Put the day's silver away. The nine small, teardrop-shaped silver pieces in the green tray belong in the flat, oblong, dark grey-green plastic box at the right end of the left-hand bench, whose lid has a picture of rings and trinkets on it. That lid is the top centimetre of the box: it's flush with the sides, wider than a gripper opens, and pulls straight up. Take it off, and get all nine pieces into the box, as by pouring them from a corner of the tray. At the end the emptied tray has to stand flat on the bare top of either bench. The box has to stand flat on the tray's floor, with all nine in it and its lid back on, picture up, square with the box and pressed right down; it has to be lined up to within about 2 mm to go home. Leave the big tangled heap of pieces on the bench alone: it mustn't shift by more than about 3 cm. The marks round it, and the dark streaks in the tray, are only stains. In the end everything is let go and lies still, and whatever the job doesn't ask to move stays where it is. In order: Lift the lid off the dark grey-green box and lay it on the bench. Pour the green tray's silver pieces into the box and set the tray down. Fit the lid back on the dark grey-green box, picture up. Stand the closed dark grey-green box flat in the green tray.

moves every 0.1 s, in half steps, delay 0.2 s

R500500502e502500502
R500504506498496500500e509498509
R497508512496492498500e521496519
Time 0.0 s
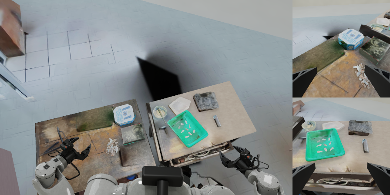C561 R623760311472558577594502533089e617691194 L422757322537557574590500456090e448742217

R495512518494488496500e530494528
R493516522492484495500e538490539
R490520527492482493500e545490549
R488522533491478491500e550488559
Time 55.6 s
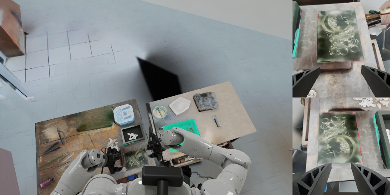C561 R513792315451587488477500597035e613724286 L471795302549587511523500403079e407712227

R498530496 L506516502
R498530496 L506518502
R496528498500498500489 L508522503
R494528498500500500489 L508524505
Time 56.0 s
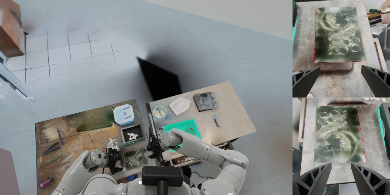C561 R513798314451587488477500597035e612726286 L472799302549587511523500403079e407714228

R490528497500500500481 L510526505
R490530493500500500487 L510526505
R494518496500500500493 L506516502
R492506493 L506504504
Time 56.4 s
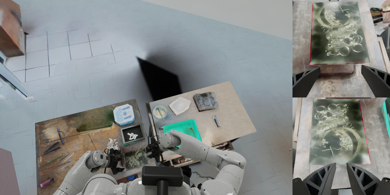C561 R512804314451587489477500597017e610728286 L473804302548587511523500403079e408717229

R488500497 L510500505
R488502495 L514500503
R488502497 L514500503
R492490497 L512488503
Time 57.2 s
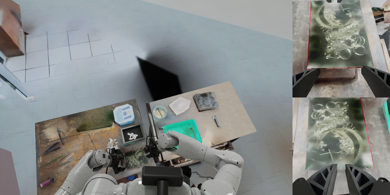C561 R510804314453587489478500598013e608729286 L475804303547587511523500403079e409718230

R492468493 L508470501
R493468491 L510468499
R493468491 L510468499
R490478493 L508480499
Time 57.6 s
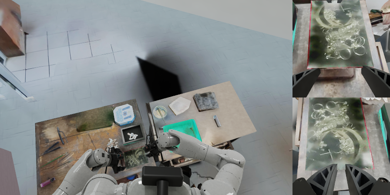C561 R510799314453587489478500598013e610728287 L475798303547587511524500403079e408716229

R490488493 L508490501
R493494491 L508494499
R493494491 L508494501
R492494493 L508494501
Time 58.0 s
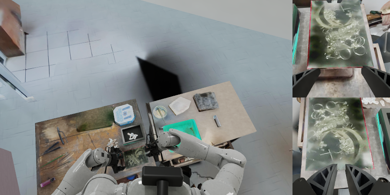C561 R510796314453587489478500598013e610727287 L475796303547587512524500403079e407715229

R492494493 L510494501
R492494493 L510494501
R492494493 L508494501
R492494493 L508494501
R492494493 L510494501
R493494491 L510494499
R493494491 L508494499
R493494491 L508494499
R492494493 L510494501
R492494493 L510494501
R492496503 L507494511
R489496515 L507494522
R486494523 L504494530
R486494525 L504494530
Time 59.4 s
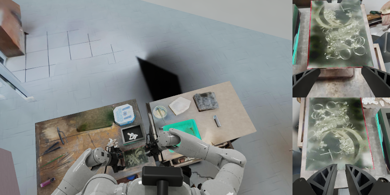C561 R510796315453587489478500598013e610726288 L475795304548587511523500403079e407715230

R486494523 L504494530
R486494523 L504496530
R486494523 L504496530
R486496523 L502494530
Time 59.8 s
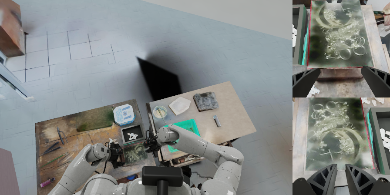C561 R510796321453587489478500598013e607726291 L474795310548587511523500403079e407718234

R486496523 L502494530
R486494523 L504494530
R486494525 L504494530
R486494525 L504494532
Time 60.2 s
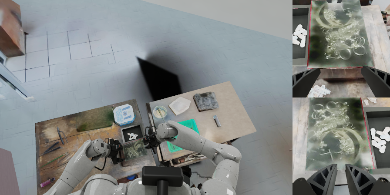C561 R509796326453587489478500598013e605726293 L473795316548587511523500403079e407720239

R486496523 L504494530
R488496523 L504494530
R488496523 L504494530
R488494525 L504494532
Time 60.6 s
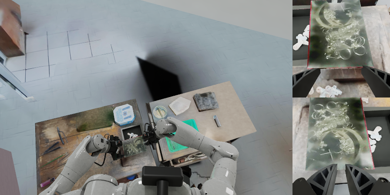C561 R508796332452587489478500598013e602725296 L472795321547587511523500403079e407722244

R488494525 L504496532
R488496525 L504496532
R486496525 L504496532
R488496523 L504494530
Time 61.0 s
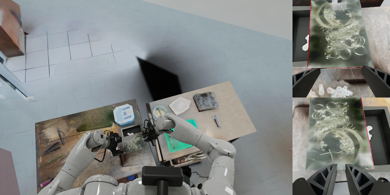C561 R507796338452587489478500597013e599724298 L471795327548587511523500403079e408724248

R489496513 L507494520
R489496511 L507494518
R489496513 L505496520
R489494513 L505496520
